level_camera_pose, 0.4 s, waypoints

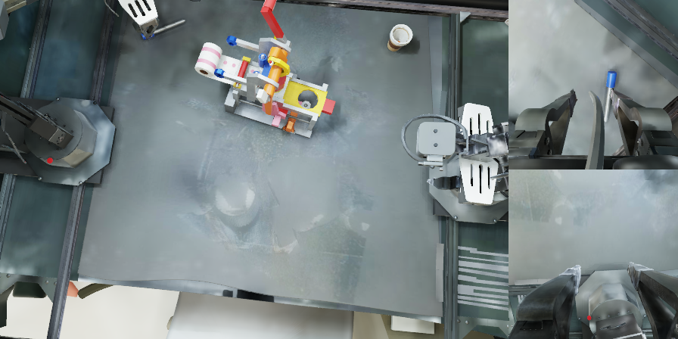R 317 674 134, -26 97 2, 10 1 100, 48. L -247 828 489, 2 100 -7, -49 7 87, 41. Camera 919, 1 98 19, 100 -1 0
R579668284474597502510501600048 L438707372502600493451507587041

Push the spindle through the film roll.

R578671283479598502509500600049 L434713375498600496455503589040
